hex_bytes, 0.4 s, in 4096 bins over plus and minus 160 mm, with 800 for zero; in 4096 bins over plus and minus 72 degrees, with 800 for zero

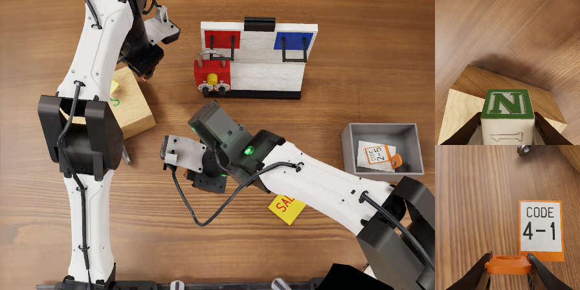R -61 805 230, -54 84 10, 15 -3 99, 26. L -168 792 450, 0 100 0, 73 0 -68, 29. Camera 910, -1 94 33, 100 1 0

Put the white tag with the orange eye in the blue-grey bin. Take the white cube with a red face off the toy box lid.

62F8806A67DB7C0808DAD87884E9797E97E2866CD0
